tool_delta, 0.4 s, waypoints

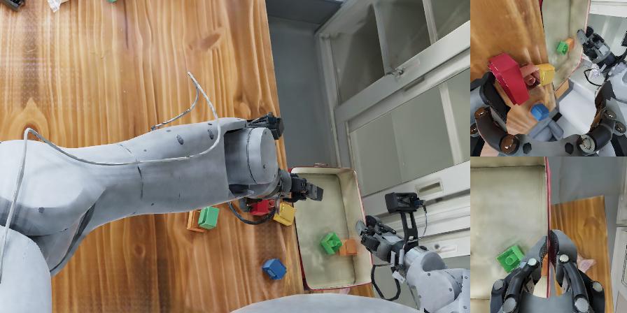R 656 913 175, -20 78 59, 98 16 12, 3. L 419 803 196, 68 74 -2, 73 -68 -3, 120. Camera 854, 36 89 29, 93 -37 0

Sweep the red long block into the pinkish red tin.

R501499501501501501497 L497555551494501500501
